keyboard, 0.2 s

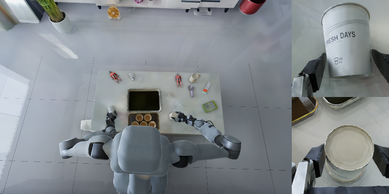R 294 1420 252, -58 71 41, 57 -1 82, 63. L -335 1473 291, -15 67 73, 98 0 20, 64. Camera 1494, 1 96 29, 100 -1 0

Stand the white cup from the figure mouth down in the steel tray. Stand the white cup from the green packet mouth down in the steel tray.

R> x5 L> x5
